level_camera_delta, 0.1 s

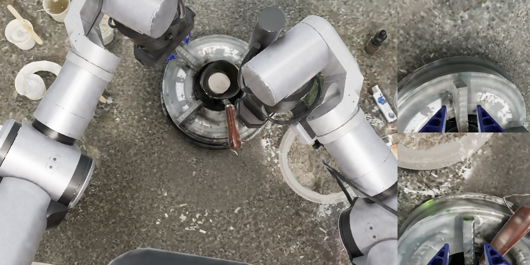R 107 933 283, 0 100 1, -71 1 -71, 34. L -38 935 408, 18 97 18, 67 -26 70, 31. Camera 1048, 0 97 25, 100 0 0

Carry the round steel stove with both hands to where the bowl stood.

R500526496499500500499 L504523503499500501499
